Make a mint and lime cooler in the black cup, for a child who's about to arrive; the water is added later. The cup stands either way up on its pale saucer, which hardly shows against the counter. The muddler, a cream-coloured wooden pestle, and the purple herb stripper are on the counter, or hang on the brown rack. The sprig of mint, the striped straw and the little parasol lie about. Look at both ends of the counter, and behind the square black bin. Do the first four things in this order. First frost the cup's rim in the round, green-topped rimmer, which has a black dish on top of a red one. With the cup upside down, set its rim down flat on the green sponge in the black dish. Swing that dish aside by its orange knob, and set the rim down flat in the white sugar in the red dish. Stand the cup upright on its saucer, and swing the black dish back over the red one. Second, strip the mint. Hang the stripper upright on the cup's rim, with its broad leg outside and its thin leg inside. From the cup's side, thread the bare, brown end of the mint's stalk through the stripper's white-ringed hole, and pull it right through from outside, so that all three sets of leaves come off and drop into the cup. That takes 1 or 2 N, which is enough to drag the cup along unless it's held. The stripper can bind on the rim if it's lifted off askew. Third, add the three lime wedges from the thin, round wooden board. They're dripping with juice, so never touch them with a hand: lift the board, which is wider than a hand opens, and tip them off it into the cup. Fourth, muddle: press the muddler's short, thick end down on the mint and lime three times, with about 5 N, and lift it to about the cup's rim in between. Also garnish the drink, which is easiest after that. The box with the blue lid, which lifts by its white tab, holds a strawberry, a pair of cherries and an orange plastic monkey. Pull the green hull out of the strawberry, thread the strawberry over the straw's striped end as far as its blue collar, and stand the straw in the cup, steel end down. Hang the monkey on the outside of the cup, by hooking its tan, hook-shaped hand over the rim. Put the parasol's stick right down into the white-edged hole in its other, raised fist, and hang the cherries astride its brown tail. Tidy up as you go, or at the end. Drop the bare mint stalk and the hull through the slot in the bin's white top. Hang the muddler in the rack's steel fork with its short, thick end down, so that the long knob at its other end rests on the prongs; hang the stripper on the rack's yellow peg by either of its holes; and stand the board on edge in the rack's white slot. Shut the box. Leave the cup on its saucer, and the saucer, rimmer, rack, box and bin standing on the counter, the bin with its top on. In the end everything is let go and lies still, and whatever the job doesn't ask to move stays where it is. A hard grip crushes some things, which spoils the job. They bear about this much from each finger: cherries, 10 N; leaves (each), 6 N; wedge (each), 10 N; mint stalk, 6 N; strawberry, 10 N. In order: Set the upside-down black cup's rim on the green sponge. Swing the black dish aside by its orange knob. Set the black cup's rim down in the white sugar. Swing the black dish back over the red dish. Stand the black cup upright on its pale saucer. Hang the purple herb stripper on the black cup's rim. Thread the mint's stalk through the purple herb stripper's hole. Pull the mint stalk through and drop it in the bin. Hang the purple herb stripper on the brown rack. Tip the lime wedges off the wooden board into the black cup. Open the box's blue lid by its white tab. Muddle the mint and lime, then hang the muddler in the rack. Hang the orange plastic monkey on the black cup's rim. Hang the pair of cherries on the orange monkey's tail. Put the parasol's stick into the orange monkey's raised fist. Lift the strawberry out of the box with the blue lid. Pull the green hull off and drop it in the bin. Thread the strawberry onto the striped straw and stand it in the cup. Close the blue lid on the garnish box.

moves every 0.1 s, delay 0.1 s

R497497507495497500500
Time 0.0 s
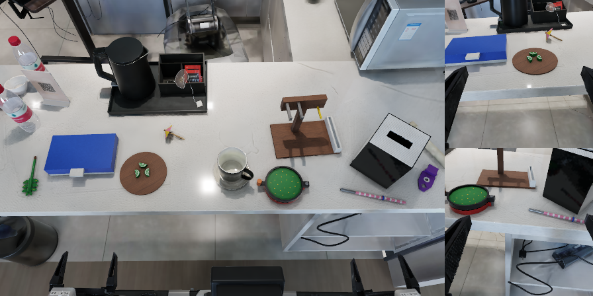C561 R582684281493507600600494507101 L420679282501500600600504499101

R493492515491494500500
R486490524487491500500
R481489529486489500500
R487492524489493500500
R484494524491494499500
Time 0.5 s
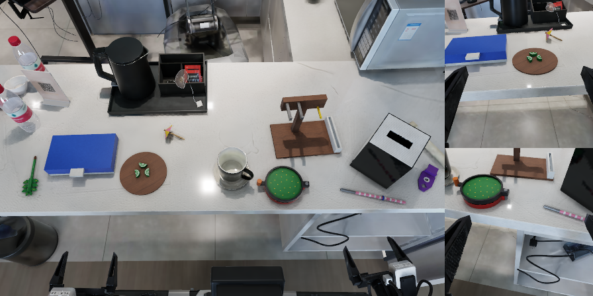C561 R577682288483523596598496518101 L420679282501500600600504499101

R480495527492494499500
R467495530490488499500
R483498520493495499500
R483498519496497499500
R477499523496496499500
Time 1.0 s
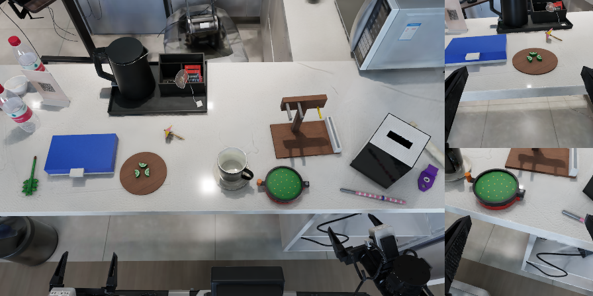C561 R568680301476538589596498527101 L420679282501500600600504499101

R470501527493494499500
R480501519495496499500
R480501519497497499500
R475502521497497499500
R469504525496496499500
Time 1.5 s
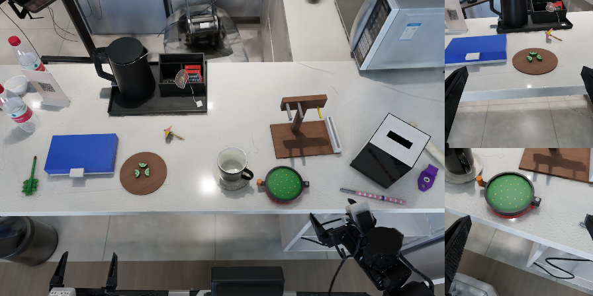C561 R558682310471546584594498533101 L420679282501500600600504499101

R478503517497497499500
R478504517498498499500
R473505519498497500500
R468509522497496500500
R478506516498498499500
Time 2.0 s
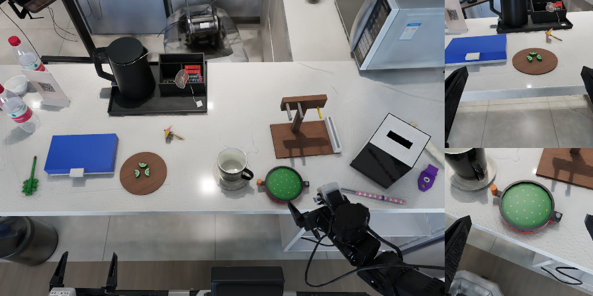C561 R546685319468552580593499538101 L420679282501500600600504499101

R477506515499498499500
R472507517499498500500
R467512520498498500500
R477508514
R477508513499498500500
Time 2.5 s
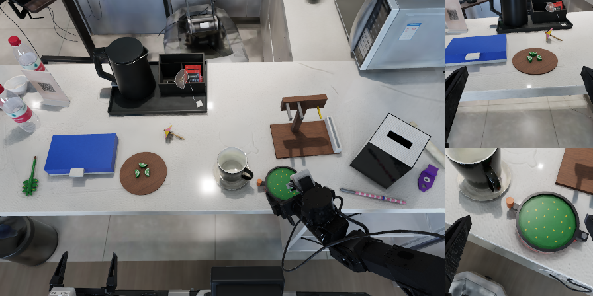C561 R534690327467556576592499540101 L420679282501500600600504499101

R473509515
R468513518499498500500
R477511512
R477510512
R474511514501499501500
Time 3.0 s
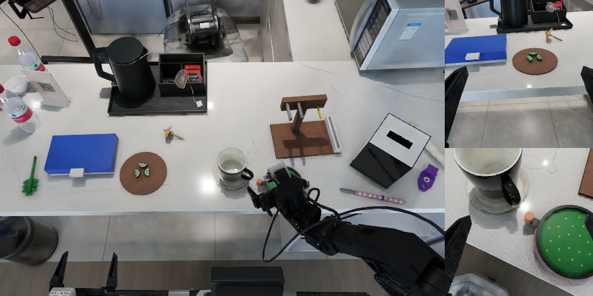C561 R523695333466557575591499542101 L420679282501500600600504499101

R471513515
R477512512499499500500
R481508509
R484506508501499501500
R487505506
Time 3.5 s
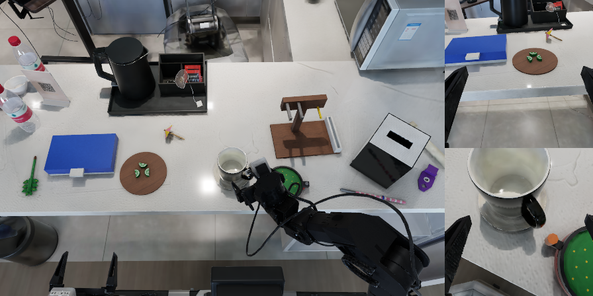C561 R512701338465557574590500543101 L420679282501500600600504499101

R489504505
R491502505
R491502505
R492502505
R492502504
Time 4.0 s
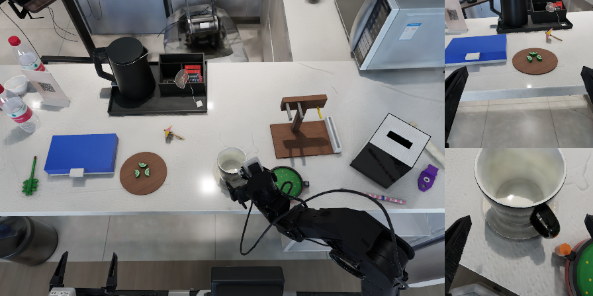C561 R508703340465557574590499544101 L420679282501500600600504499101

R492501504
R494500503
R496499502
R498498501
R498497501
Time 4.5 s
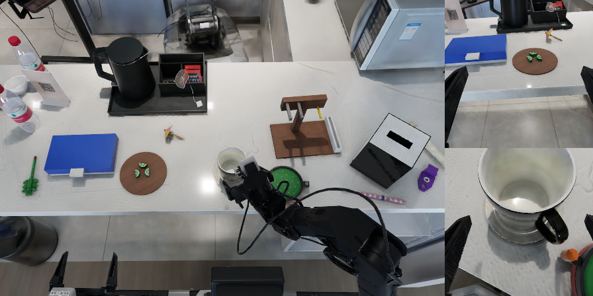C561 R507705341465557574590499544101 L420679282501500600600504499101

R498498501
R498498501
R498498501
hold
hold
hold
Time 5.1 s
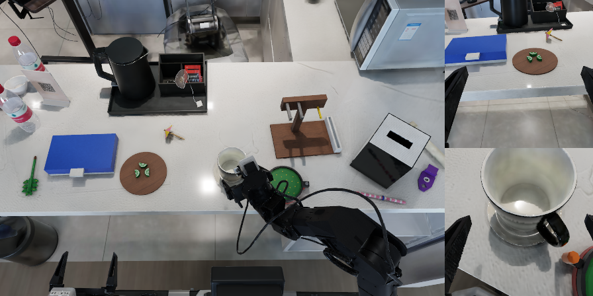C561 R506704341464557574590500544101 L420679282501500600600504499101

hold
R496507509499499501500
R493512517
R495515520
R497512516
R497508513
R497506511
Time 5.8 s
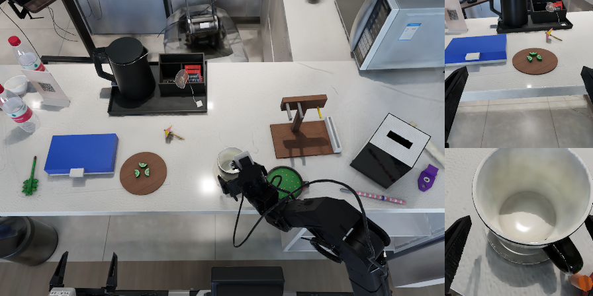C561 R503709347463557573590501544101 L420679282501500600600504499101

R498505509
R499505508
R499504508
R499504508
R499504507
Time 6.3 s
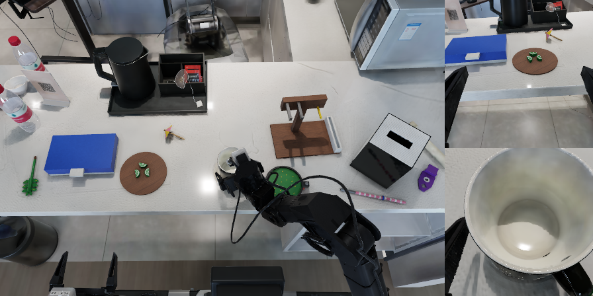C561 R501711351463557573590501544101 L420679282501500600600504499101

R500504506
R501502504
R502500503
R502499502
R502500502
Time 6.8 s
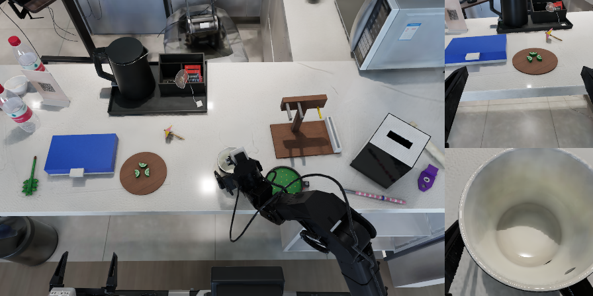C561 R500713352463557573590501544101 L420679282501500600600504499101

R502499502
R502500502
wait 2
R500500500500500499460
R500500500500500499460
R499500500500500500460
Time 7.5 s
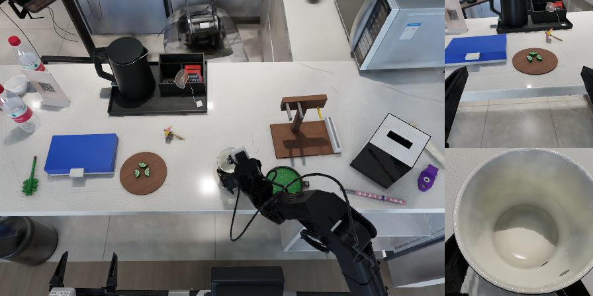C561 R501712353463557574590501544087 L420679282501500600600504499101

R499500499500500500460
R500500499500500500460
hold
R500494500
R500487500
R500474500
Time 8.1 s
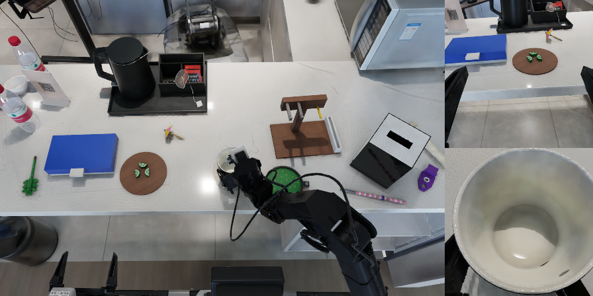C561 R501712352464558573590500544087 L420679282501500600600504499101

R499460501
R497460503504500504490
R494455506503501511490
R495456505498503515490
R496463507497504518490
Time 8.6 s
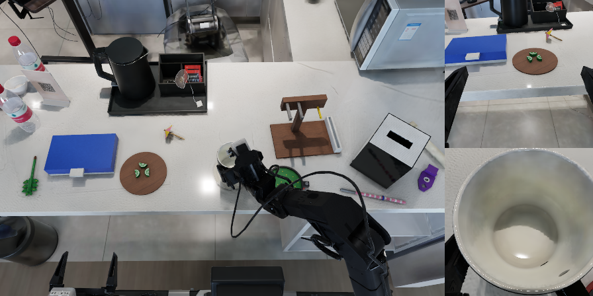C561 R501703352463559571590503544087 L420679282501500600600504499101

R497469509498505520490
R498479507496504519490
R498482506495504519490
R498479507496504519490
R498478507496504519490
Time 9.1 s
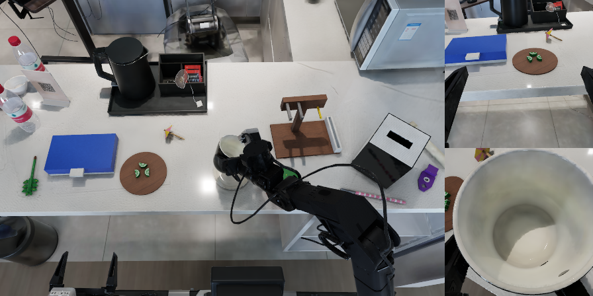C561 R499695353451556567587535534087 L420679282501500600600504499101

R499477506495504520490
R499478505495503520490
R500477505495503519490
R500477505494503518490
R500476504494502518490
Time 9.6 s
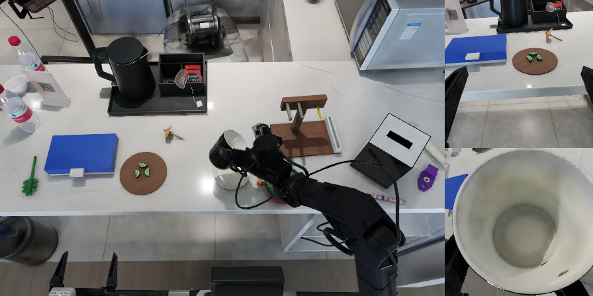C561 R498691354438548562571567519087 L420679282501500600600504499101

R500475504494502519490
R502474504494502519490
R502475503494501518490
R503475503493501518490
R503475502493501518490
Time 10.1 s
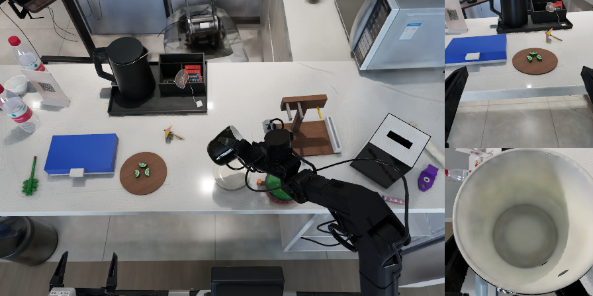C561 R497686355428540556551586504087 L420679282501500600600504499101

R504475501493500517490 L508492507498506500500
R504474500492499517490 L515484514496511500500
R504475500493499515490 L520481521494514500500
R504476501494499513490 L522483525493515500500
R504479500496499511490 L519488523493512500500
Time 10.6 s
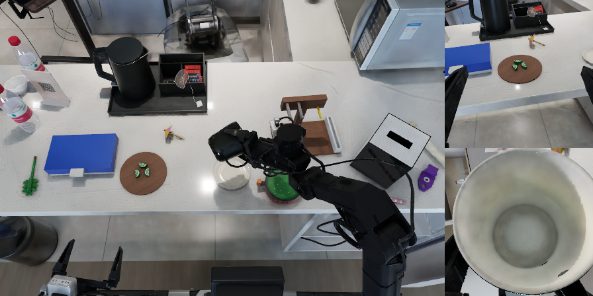C561 R499680354417530548525595482087 L426672287516502599599504484101

R504479500496500511490 L522490523494513501500
R504478499495499511490 L524488524495513501500
R504478498495498511490 L526487525495514501500
R505478499496498510490 L528489525496514501500
R506479498496498510490 L527490526497512501500
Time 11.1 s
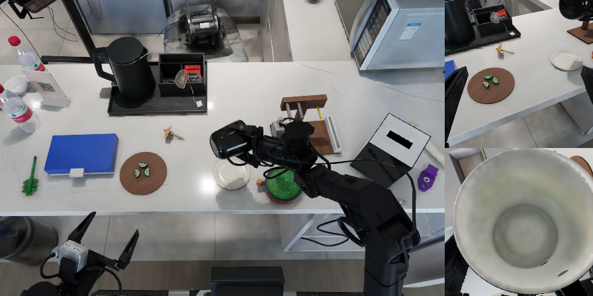C561 R500675353412523542510594467087 L437664297538507592592503462101

R506479498495499510490 L530492525497513501500
R504482499498499507490 L521496518497509500500
R504482498498498507490 L522498518498509500500
R505481497495498508490 L527495520499510500500
R506481497495498509490 L531494524498512500500
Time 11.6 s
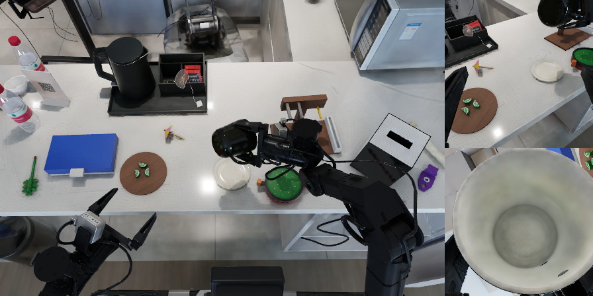C561 R501672352408518536499589454087 L449659307553508584584502447101

R505483498498498507490 L522498517498509500500
R505484497498498506490 L522500517499507500500
R506483496495497507490 L528498518500509499500
R507481496494497508490 L534497521500511499500
R506483498498499506490 L524501516499507500500
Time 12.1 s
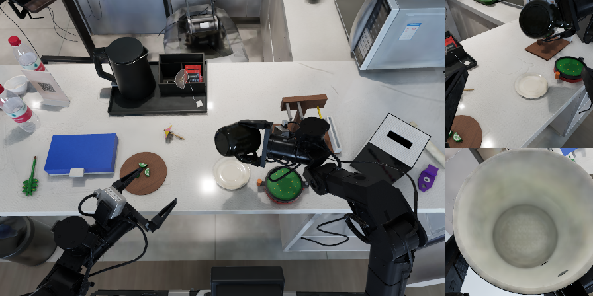C561 R503669351406513530493582443087 L460656314565506576576502435101

R506484496498498505490 L524503516499507500500
R506484494495496506490 L530500517501509499500
R508482495494496507490 L535500520501511498500
R506484497497498505490 L525504515499507499500
R507485496497498505490 L525505515500506500500
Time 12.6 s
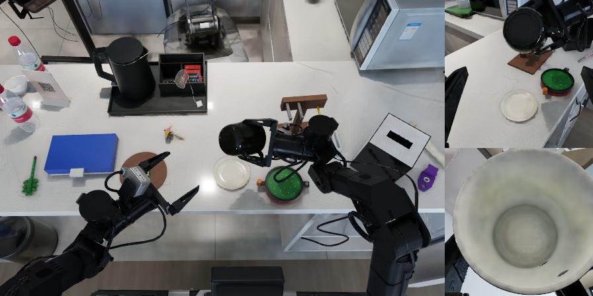C561 R505666349403508524490572431087 L473653322576502565565503424101

R507485493494496506490 L531502515502509498500
R509484493494496506490 L536503518503510498500
R507486496498498504490 L525508514500506500500
R507486495497497503490 L526509513500506499500
R507486493494496504490 L530505513503508497500
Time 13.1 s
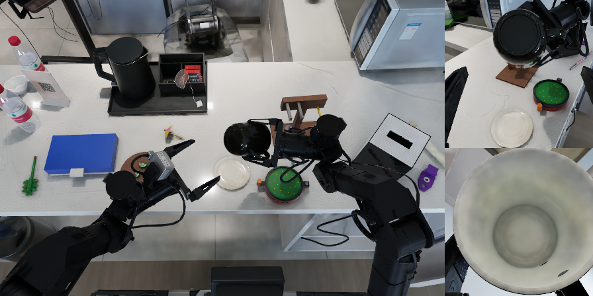C561 R508663346402504517489560421087 L487654329583498555555504417101

R508485494495496504490 L531507514503508498500
R507486495498497504490 L527510512501506499500
R505489497 L516507507500504499500
R505491497500499502490 L513505505500504499500
R505491496498498501490 L513504505501503499500
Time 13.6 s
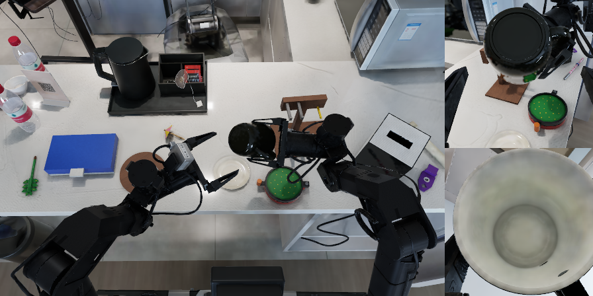C561 R511661344401502511491551414087 L497655334588493547547506412101

R505490496499498501490 L514503505502503499500
R504489496499499502490 L512505504501503499500
R503489497500499502490 L510504503
R503490497 L509504503501502499500
R504491497501499501490 L509502502501503499500
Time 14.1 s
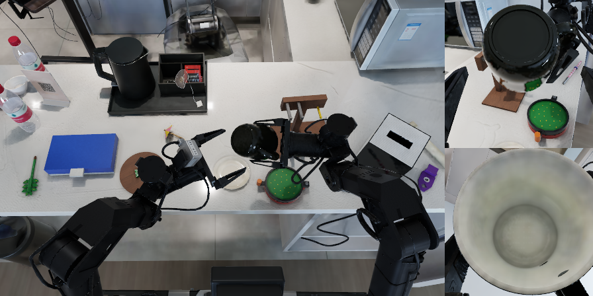C561 R512660343400501508493545411087 L502656336590490543544508411101

R504491497500499502490 L509503503
R503491498 L508502502501502499500
R502492498 L505502501
R502493498 L502503500
R502493499
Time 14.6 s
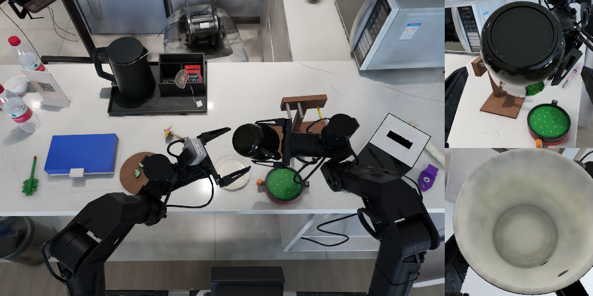C561 R513659342400500507494543410087 L505656337591488541542509410101

R502493499
R501494499
R500496499
R500498500
hold
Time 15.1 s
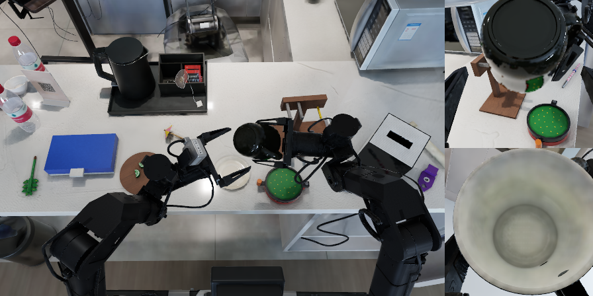C561 R513658342400499507494544411087 L505656337591487540542509410101

hold
L509498504
L515496508501500501500
L517496509502500501500
L512499507
L510500505
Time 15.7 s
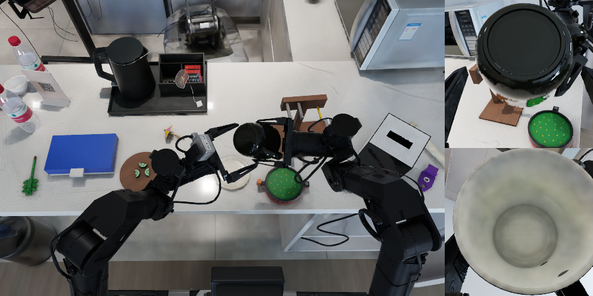C561 R513658342400499507494545411087 L510654339591487539541511409101

L508500505
L508499504
L507500504
L507500504
L507500505
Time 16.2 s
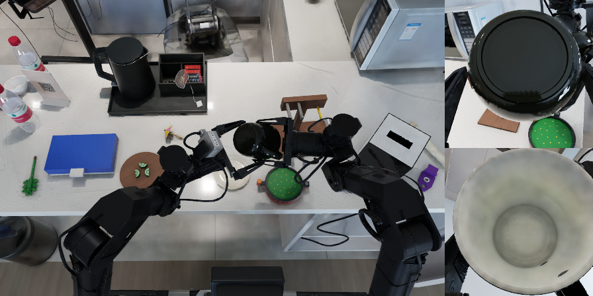C561 R513658342400499507494545411087 L513654341591487539541511409101

L506500504
L504501502
L501501501
hold
hold
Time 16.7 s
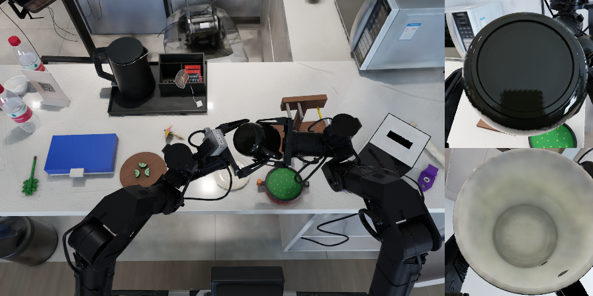C561 R513658342400499507494545411087 L516654342591487539540511409101

hold
L500500502500500500460
L500499501500500500460
L499500501500500500460
L499501501500500500460
L500500500500500500460
